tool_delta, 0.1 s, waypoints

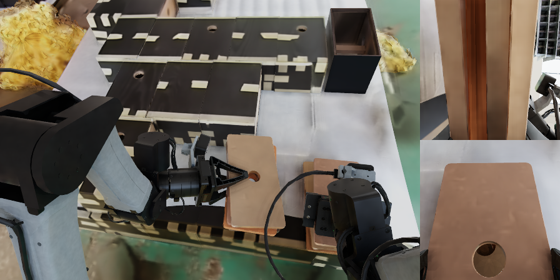R 191 573 247, 16 67 73, 98 -2 -20, 94. L -5 539 290, 95 26 14, 26 -96 0, 37. Camera 648, -10 80 59, 99 12 0

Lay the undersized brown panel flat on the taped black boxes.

R589479486504508500490 L500500500500500500463
